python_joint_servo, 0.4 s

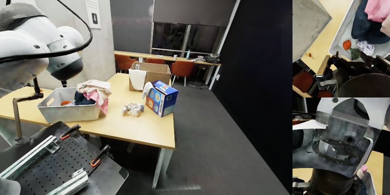R joints -14 65 74 -101 -66 122 -84, 475 505 248, 3 23 -97, -29 -93 -23, 87. Camera 161 -452 645, 73 44 -52, 55 -83 7
arm.servo_j([-0.245, 1.139, 1.297, -1.755, -1.156, 2.126, -1.471])
arm.gripper.move(0.087)

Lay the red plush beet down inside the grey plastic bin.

arm.servo_j([-0.234, 1.108, 1.282, -1.756, -1.145, 2.129, -1.467])
